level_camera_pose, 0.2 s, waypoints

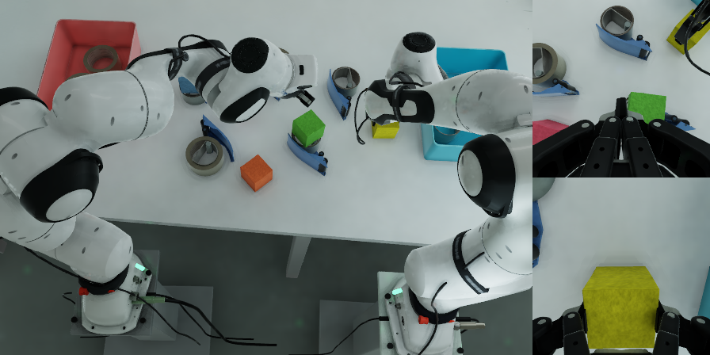R 350 1156 677, 2 100 0, 100 -2 -1, 61. L 99 998 666, 36 87 34, 69 0 -72, 0. Camera 1195, 1 92 40, 100 -1 0
R587789419502600500600498499061 L525749416536587534569500428000

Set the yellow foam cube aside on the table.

R587790422500600501600500500082
